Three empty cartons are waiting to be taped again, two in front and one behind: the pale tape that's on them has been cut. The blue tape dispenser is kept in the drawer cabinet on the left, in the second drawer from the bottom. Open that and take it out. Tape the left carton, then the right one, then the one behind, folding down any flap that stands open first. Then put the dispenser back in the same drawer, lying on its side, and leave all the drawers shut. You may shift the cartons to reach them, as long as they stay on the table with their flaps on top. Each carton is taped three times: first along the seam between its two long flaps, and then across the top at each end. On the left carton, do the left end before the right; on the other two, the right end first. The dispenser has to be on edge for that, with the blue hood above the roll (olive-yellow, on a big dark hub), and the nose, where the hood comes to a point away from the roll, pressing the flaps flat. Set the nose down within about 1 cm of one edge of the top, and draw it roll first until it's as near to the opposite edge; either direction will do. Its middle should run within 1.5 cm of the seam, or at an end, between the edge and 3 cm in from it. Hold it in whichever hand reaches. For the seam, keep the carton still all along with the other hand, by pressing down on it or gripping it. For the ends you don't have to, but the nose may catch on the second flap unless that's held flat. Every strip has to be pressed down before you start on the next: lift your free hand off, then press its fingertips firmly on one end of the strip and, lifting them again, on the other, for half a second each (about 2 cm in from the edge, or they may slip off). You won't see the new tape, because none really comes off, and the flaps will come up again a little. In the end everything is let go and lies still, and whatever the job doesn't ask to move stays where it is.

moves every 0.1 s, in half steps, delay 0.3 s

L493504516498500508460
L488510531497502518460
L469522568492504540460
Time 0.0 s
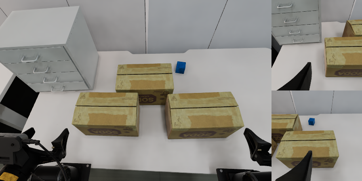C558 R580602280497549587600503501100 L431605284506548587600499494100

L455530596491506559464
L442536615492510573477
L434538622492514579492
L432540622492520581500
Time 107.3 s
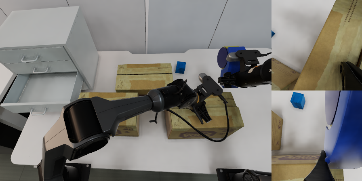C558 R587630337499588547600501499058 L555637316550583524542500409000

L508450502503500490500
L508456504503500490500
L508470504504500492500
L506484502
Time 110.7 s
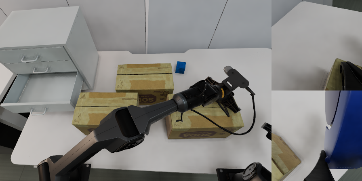C558 R615635283540583540573498432058 L587637327572562532540500409000

L502480494500500502500
L504458468498504502500
L505444444498510504500
L505458398497518512500
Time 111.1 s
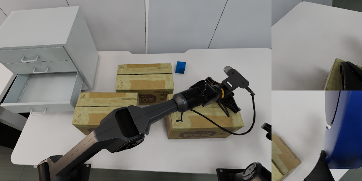C558 R615635283540583540573498431058 L587636327572562532540500408000

L503472364495522518500
L499502368495522518500
L494530386495518518500
L491550434497510516500
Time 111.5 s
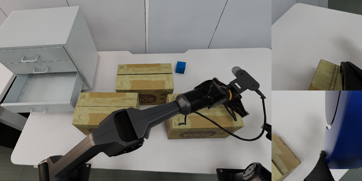C558 R615635283540583540573498432058 L588629314572565526534500406000

L491556472497504512500
L490548497498500508500
L490544503498500508500
L492534502498500506500
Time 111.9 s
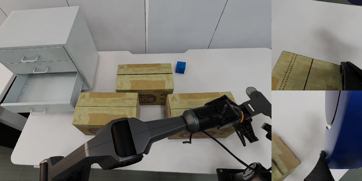C558 R615635283540583540573498432058 L588633299568571518525500403000

L494526502
L494526502
L494524502
L494520502
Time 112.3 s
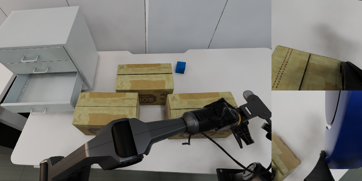C558 R615635283540583540573498432058 L587637298567573518525500403000

L494514502
L492486504500500502500
L490458507
R482492507500492504490 L457436512496496506500
R465484514498486508490 L425416516495492510500
R427470524493472516490 L383422522493488514500
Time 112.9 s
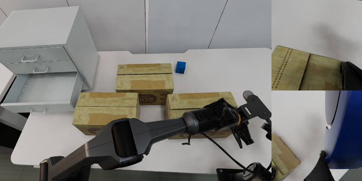C558 R615635283540583540573498432058 L587637298566573517525500403000

R397458527489464523490 L355442523491486520500
R379460528485458523490 L337462520491484520500
R373470525481458523490 L331468517491484520500
R367480523481460519490 L330470511491482516500
